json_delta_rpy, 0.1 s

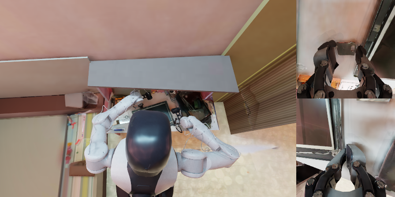R 305 -245 10, 19 25 -95, 34 -92 -18, 0. L 442 76 17, 6 -8 -99, -88 -48 -1, 36. Camera 50 -12 1342, 33 2 -95, 5 -100 0

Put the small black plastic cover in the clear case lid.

{"left": {"position": {"x": -0.9, "y": -1.1, "z": -2.0}, "rotation": {"roll": -0.3, "pitch": -0.1, "yaw": 0.1}, "grip": 0.39}}
